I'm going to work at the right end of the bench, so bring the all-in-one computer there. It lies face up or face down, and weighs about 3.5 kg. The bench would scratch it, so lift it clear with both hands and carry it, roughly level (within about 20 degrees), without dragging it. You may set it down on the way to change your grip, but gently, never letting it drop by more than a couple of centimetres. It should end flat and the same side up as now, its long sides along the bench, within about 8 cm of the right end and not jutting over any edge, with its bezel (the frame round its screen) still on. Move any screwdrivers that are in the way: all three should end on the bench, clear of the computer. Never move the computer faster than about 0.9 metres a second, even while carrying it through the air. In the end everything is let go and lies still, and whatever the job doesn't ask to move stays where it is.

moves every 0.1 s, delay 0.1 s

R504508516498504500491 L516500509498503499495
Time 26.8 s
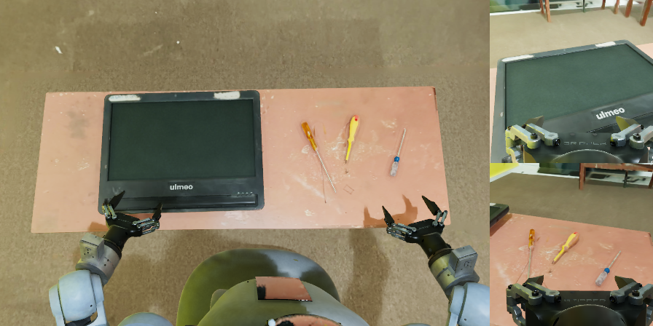C577 R599741282480557580597499525103e586705137 L435746285525560576595497470103e438705141

R507515532495507501491 L532499519497506499495
R508520548494510501479e580498536 L548495530497509499490e429496534
R511524555492514501484e619470548 L555496533496510498493e383466554
R511534540484521501473e625458566 L561502529493513499488
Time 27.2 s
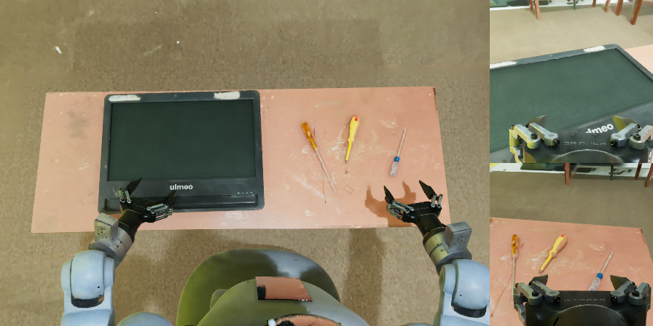C577 R601745295488560579599502514088e599709146 L448745294532562572593493464096e422705152

R512539529478528502481e601475586 L561504528493513500492
R512537511475532501477e578485590 L560502531494510499488e438482609
R512534496472534500486e549507588 L560502531494507499492e461489611
R512529486473531500485e530514578 L560503529493503500488
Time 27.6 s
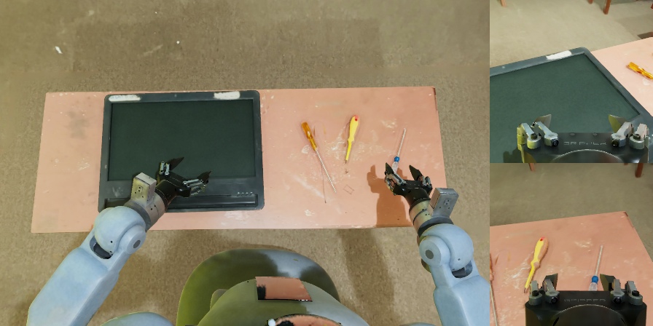C577 R604753307506572569598508484057e627704168 L475746308544568558587485452081e388697192

R509523482475527499491e518516571 L563502529492499499491
R506513486483517498494e516504551 L569502527490494498487e532536596
R502504494492507498500e517491530 L572503525489490499491e555549588
L573504519489485499488
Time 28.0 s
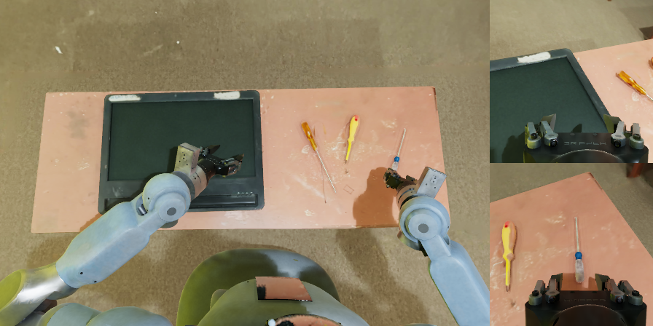C577 R606759302520584550592501460049e633706185 L495749316540575553590478462069e394705223

L570507515488480499492
Re516479508 L570511509486476499488e596535556
Re521472510 L570512507485473499492e573486582
R502499500 L564512506486475500489
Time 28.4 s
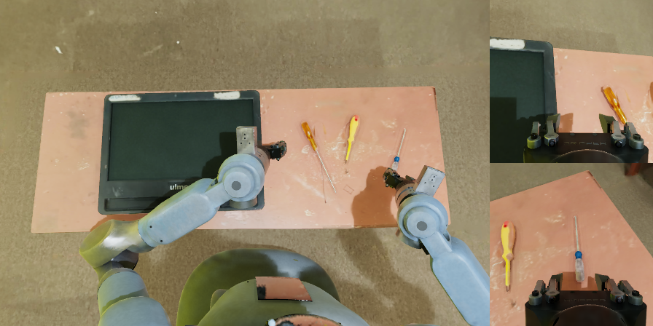C577 R607759302521584549592500460049e638700189 L527753321525585546595470503054e429718255

L554510512489476503493
Re517474510 L540507515492480504492e551437565
Re520467513 L532507512494484503495e548458537
R502499500 L515504510497491502500
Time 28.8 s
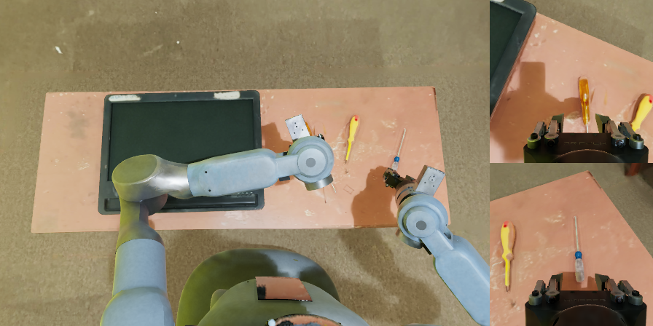C577 R606759302521585549592501460049e641696191 L545757323513592538591474532046e446700281

L505501505
L498501502
hold
hold
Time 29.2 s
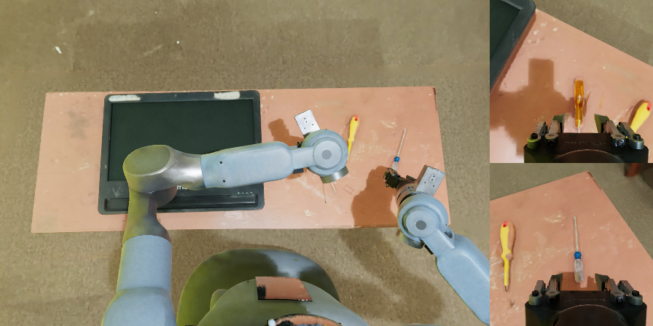C577 R606759302521585549592500460049e643692192 L547757325510592537590476537044e452696284

hold
hold
hold
hold
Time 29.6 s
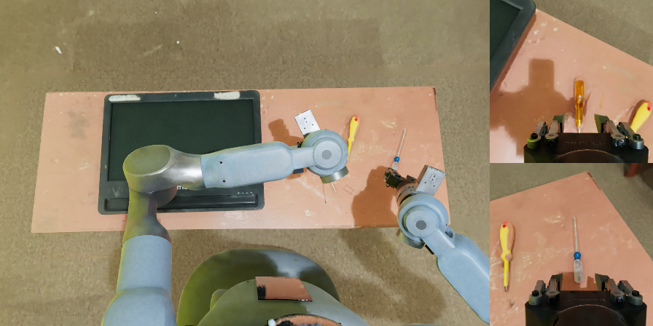C577 R606759302521585549592500460049e644691192 L547757325510592537590476537044e452696284

hold
R503509504500498501500 L503510504
R506519508500496501500 L505519508500501500500
R511526509499497499500 L504527509e503495503
R510528510499498499500e501501509 L503528510500501501500e503492505
R507524511e501502511 L501523512
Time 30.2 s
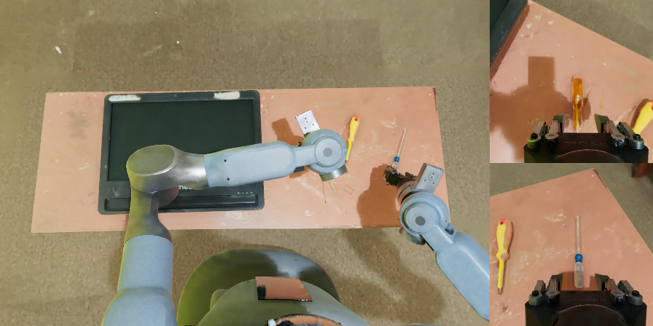C577 R608767306517585550594502465049e644692193 L549766328510592537590475536044e453696284

R509520510 L501521510
R506516508 L501518507
R503514506 L501515505e502494503
R502507503499500500473e502498507 L501509502500500500481e501489506
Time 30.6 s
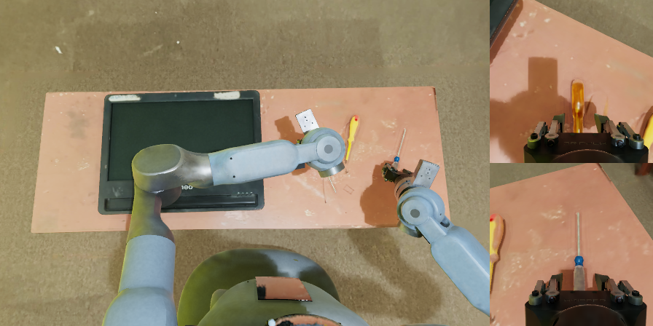C577 R610773310518584550594501465049e643693196 L550773330510593536590476536044e455696285

R501503501499500500473e505492507 L499503503501500500481
R502499501500500499460 L499501502500500500460
R501501500500500500473 L499500501500500500471
R501501500500500500484 L499500501500500500482
